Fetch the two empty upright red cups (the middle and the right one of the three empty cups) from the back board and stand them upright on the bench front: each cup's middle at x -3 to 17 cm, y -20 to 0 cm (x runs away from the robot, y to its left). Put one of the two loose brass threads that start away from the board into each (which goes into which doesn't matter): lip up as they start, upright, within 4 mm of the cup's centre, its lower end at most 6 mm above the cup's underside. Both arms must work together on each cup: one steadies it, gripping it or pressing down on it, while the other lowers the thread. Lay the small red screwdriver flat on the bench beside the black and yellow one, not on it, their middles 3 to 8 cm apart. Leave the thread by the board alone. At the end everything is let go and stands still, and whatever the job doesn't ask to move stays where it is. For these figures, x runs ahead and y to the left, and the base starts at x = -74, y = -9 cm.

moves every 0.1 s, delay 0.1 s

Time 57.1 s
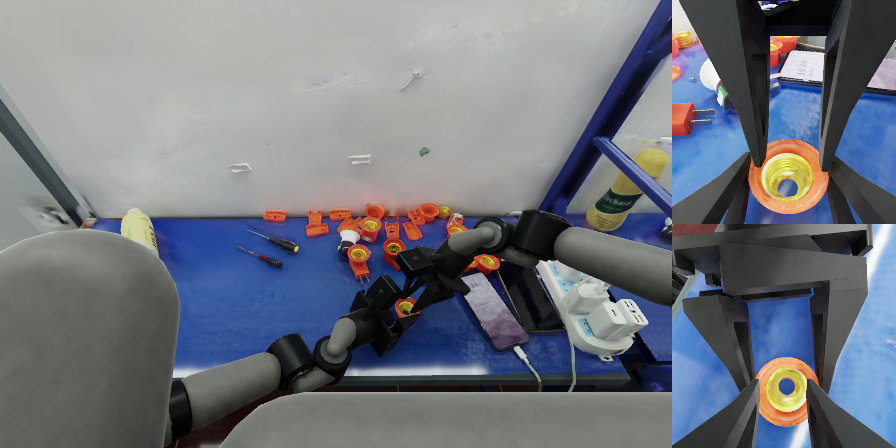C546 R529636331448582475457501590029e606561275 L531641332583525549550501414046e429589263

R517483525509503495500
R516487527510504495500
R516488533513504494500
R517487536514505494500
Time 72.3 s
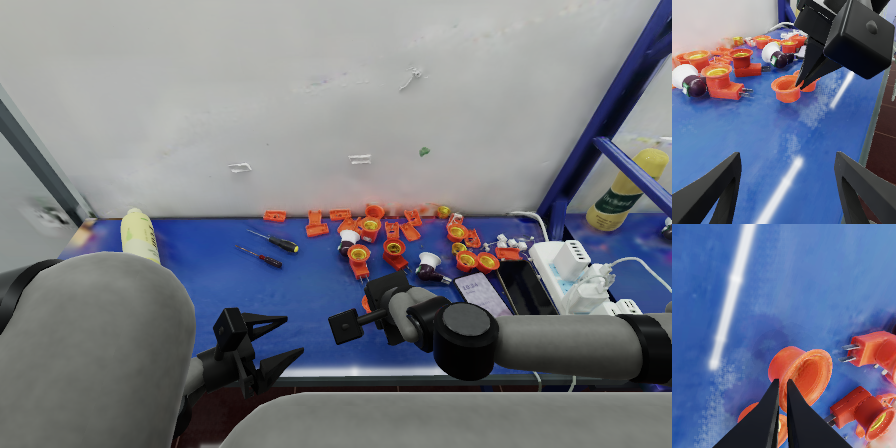C546 R515638328482588543466453582004e598567279 L479629312585517550550501413059e405555252

hold
hold
R497504499505500504496
R495511498509500508496
R498517493505500506496
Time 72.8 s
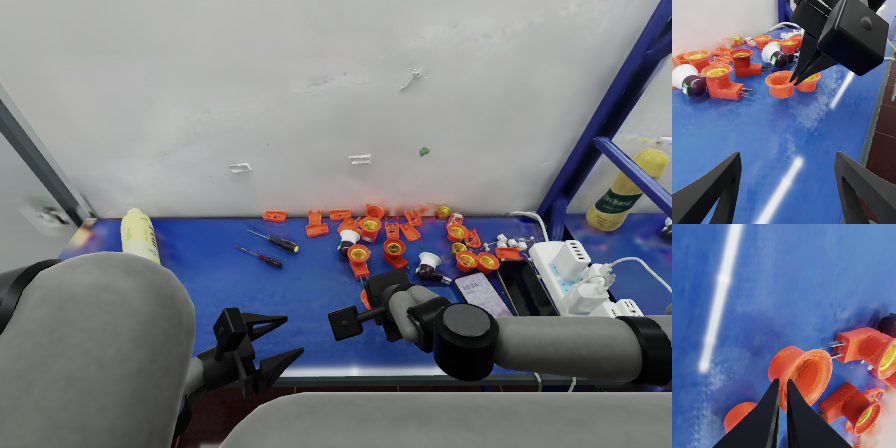C546 R514637330479584550469446578004e598568278 L479629312585517550550501413059e405555252

R501518491500500502496
R499506498
hold
R498501496499499501514
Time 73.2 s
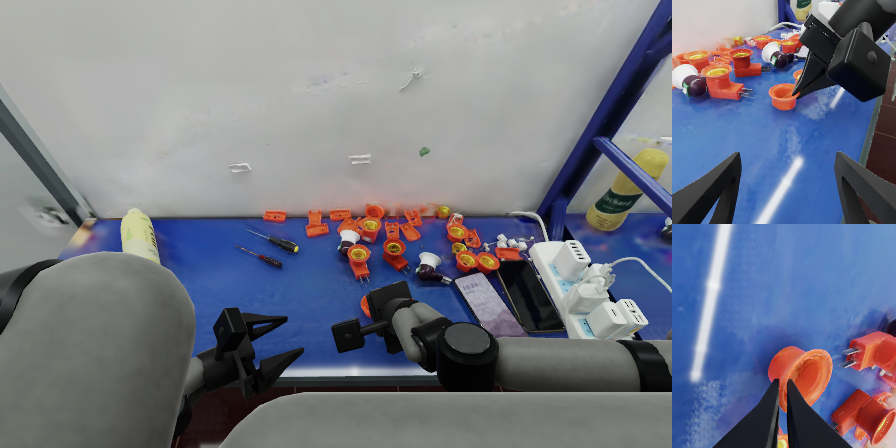C546 R515642329476582552471443577004e598572274 L479629312585517550550501413059e405555252

R499501497499499501514
R499500497499500501512
R500500498
R499501497
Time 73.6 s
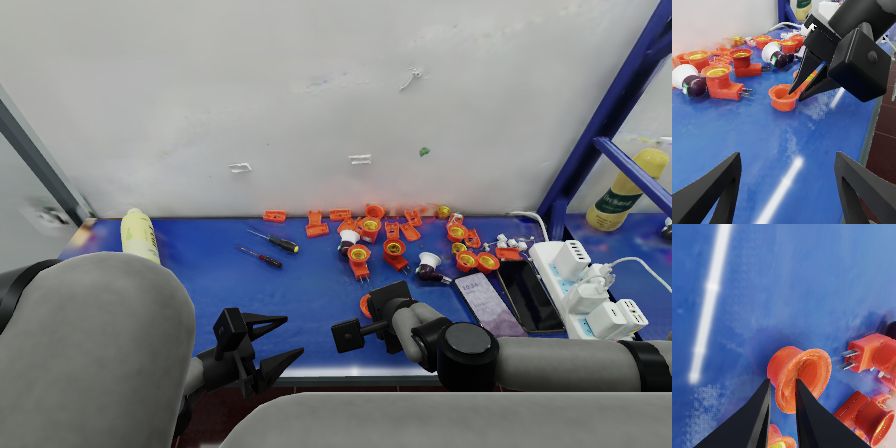C546 R514642329475582552470442576015e598572274 L479629312585517550550501413059e405555252

R499500497
R499500497
R499500498
R499500497
R502490492
R505481487499499500500
R510477490499494497510
R515476501499491494509
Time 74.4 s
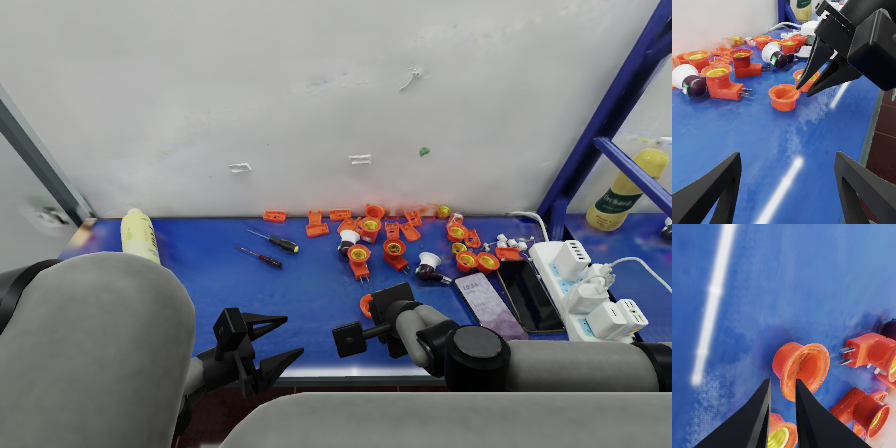C546 R515638326474582551469443576017e601568273 L479629312585517550550501413059e405555252

R519479510499487491515
R519481513499484490511e511450507
R524489517498483489507e508453505
R528493522499484489500
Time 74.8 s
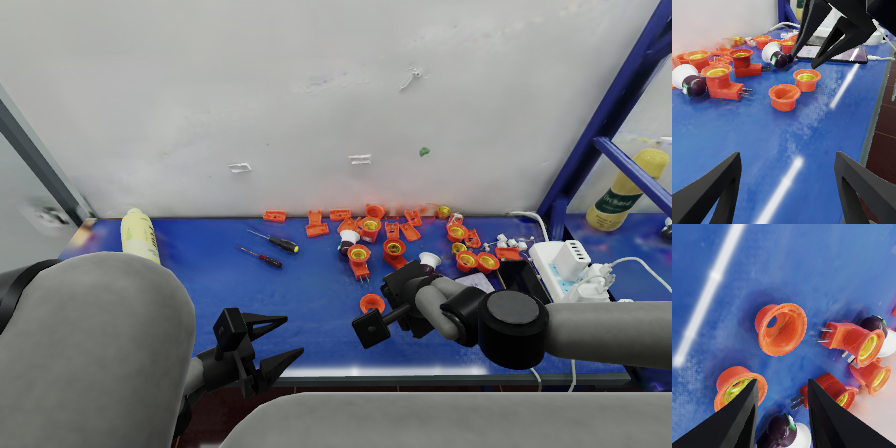C546 R521630330473585546449447568031e605553275 L479629312585517550550501413059e405555252

R530499522499485489500
R528502519498484489500
R528501521498484489500
R528499522498484489500
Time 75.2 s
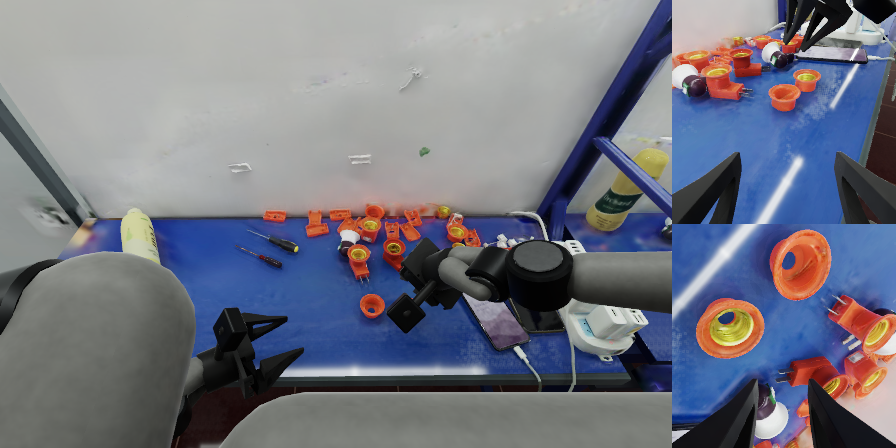C546 R530629339475589539427456553031e607542276 L479629312585517550550501413059e405555252

R527500521498484489500
R526500521499484489500
R523499521499483490500
R523499521499483490500
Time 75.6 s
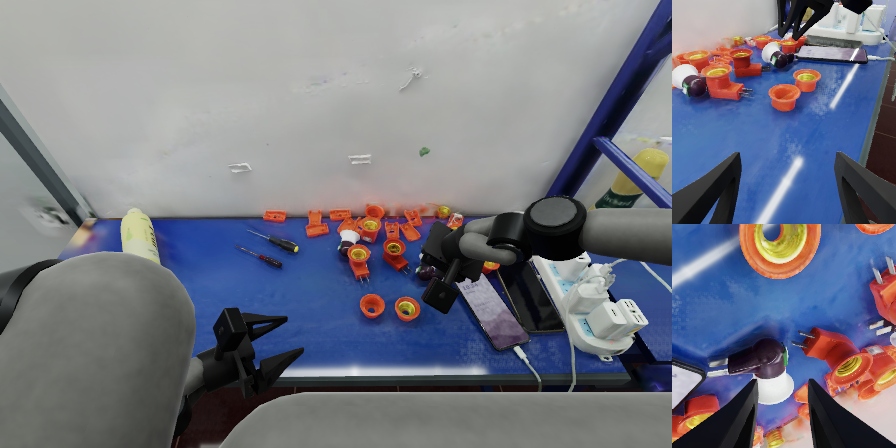C546 R542630348480593532412469535031e606538278 L479629312585517550550501413059e405555252

R523498523500483490500
R521498522499483491500
R520498522499483491500
R520499523500483491500
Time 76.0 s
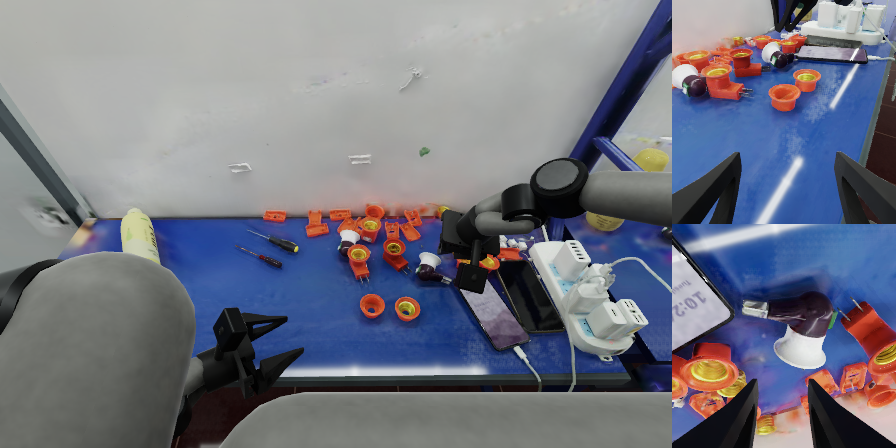C546 R551630355486595527403481516031e603537282 L479629312585517550550501413059e405555252

R518499521499484491500
R515499517499486492500
R509498513499489495500
R505502510499491497500
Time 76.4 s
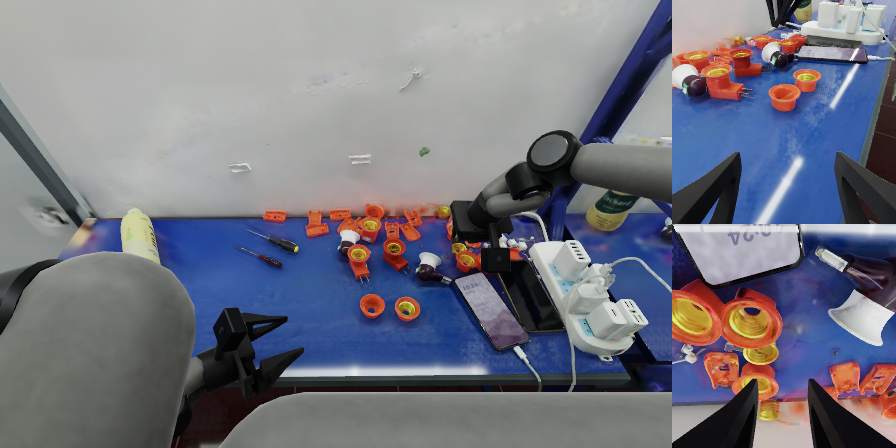C546 R560630365493597524400494493031e598538289 L479629312585517550550501413059e405555252

R505505509500493497500
R503507507500495497500
R501506504499496498500
R500506502498497499500
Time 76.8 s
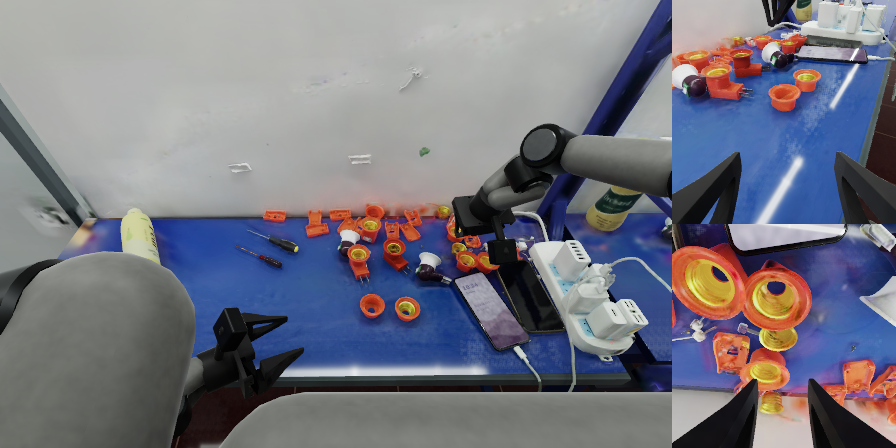C546 R563631369495597525401499484031e594540292 L479629312585517550550501413059e405555252

R499507500
R498508500
R497509498
R498508498
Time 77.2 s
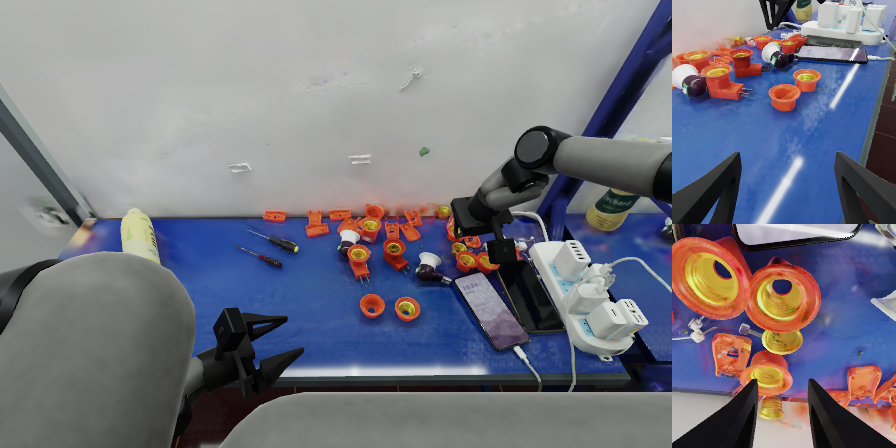C546 R564633370496597524402500482031e593541294 L479629312585517550550501413059e405555252

R498505499
R498502499
R498501499
R498501499
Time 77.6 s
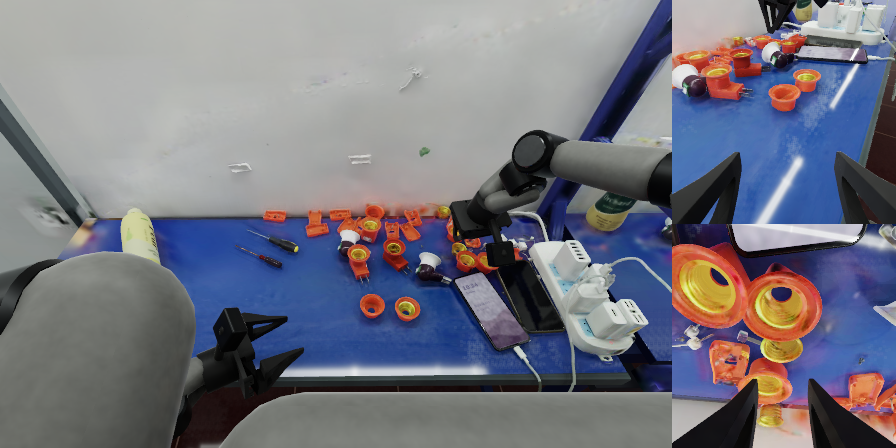C546 R563635370496597523402500482031e592543294 L479629312585517550550501413059e405555252

R498501499
R498501499
R499501499
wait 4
R501507498500500500505 L505500506500503500500
R502515497500500500505 L509501512500506500500
R502518497 L517502522500510500500
